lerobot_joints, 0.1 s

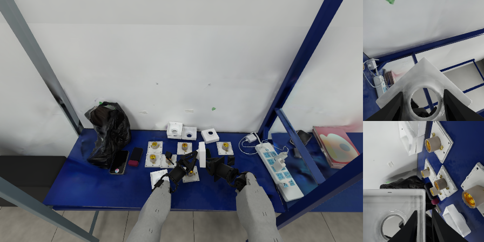R joints 0 1 3 84 -102 -39 -24, 604 -42 129, 64 68 -36, -43 -7 -90, 17. L joints 5 1 -11 -64 68 26 48, 614 1 166, 67 -68 30, -34 9 94, 46. Torso joints -170. Base. Camera 158 62 870, 69 1 -73, 2 -100 1
{"right_j1.pos": 0.2, "right_j2.pos": 1.0, "right_j3.pos": 2.7, "right_j4.pos": 83.9, "right_j5.pos": -101.7, "right_j6.pos": -39.1, "right_j7.pos": -24.5, "right_grip.pos": 18, "left_j1.pos": 4.9, "left_j2.pos": 0.9, "left_j3.pos": -10.7, "left_j4.pos": -64.4, "left_j5.pos": 68.5, "left_j6.pos": 25.7, "left_j7.pos": 47.6, "left_grip.pos": 51, "t1.pos": -170.0, "forward.pos": 0.0, "left.pos": 0.0, "turn_left.pos": 0.0}

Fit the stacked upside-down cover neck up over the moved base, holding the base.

{"right_j1.pos": 0.2, "right_j2.pos": -0.7, "right_j3.pos": 2.4, "right_j4.pos": 83.9, "right_j5.pos": -101.7, "right_j6.pos": -41.3, "right_j7.pos": -23.3, "right_grip.pos": 25, "left_j1.pos": 4.9, "left_j2.pos": 0.9, "left_j3.pos": -10.7, "left_j4.pos": -64.4, "left_j5.pos": 68.5, "left_j6.pos": 25.7, "left_j7.pos": 47.6, "left_grip.pos": 0, "t1.pos": -170.0, "forward.pos": 0.0, "left.pos": 0.0, "turn_left.pos": 0.0}
